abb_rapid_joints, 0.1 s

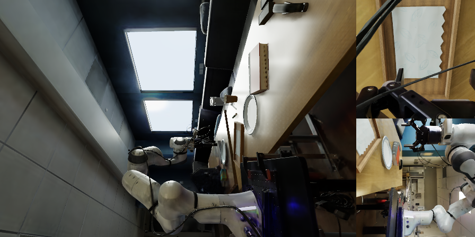R joints 47 37 11 -101 -9 136 -98, 354 558 179, -1 0 -100, -35 -94 1, 88. Camera 147 -866 408, 27 96 4, 1 4 -100
MoveAbsJ [47.4,37.0,11.1,-100.8,-9.2,136.1,-97.8], vmax, fine, tool0;
g_MoveTo 87.6;

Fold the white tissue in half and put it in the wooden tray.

Stop;
